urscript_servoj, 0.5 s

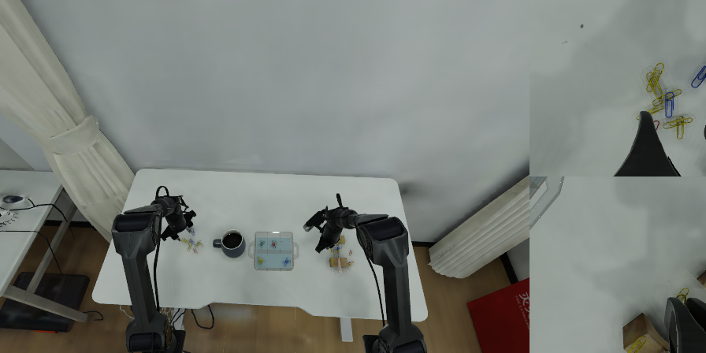R joints 16 134 -71 -1 32 -29, 357 -197 58, -2 -1 -100, 74 -68 -1, 7. L joints 7 128 -72 3 37 -45, 376 351 74, -1 1 -100, 75 -67 -2, 41. Camera -84 10 1135, 57 3 -82, 4 -100 -1
servoj([0.2786, 2.3365, -1.2334, -0.0226, 0.5605, -0.5115]) # right
rq_move(237) # right
servoj([0.1264, 2.2410, -1.2587, 0.0557, 0.6417, -0.7911]) # left
rq_move(151) # left

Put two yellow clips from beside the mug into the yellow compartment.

rq_move(255) # right
servoj([0.1643, 2.3332, -1.3229, 0.0259, 0.6322, -0.8088]) # left
rq_move(149) # left
